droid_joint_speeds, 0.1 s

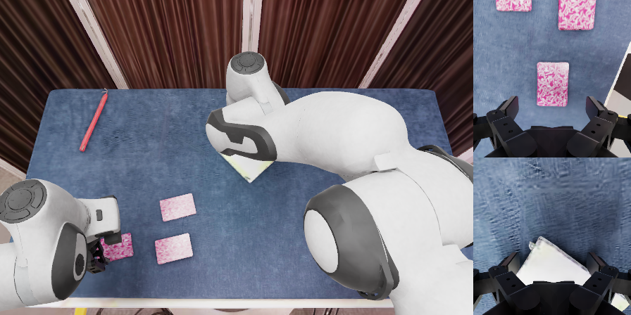R joints 10 46 11 -96 -12 141 -8, 636 -17 7, 1 1 -100, -16 -99 -1, 85. L joints 11 -12 -1 -171 -1 158 39, 315 303 92, 0 0 -100, -96 -26 0, 84. Camera 181 -1 884, 40 0 -91, 1 -100 1

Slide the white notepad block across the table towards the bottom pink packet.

[0.00, -0.14, 0.00, -0.28, -0.01, 0.13, 0.05, 0.00, 0.00, 0.00, 0.00, 0.00, 0.00, 0.00, 0.00, 0.01]
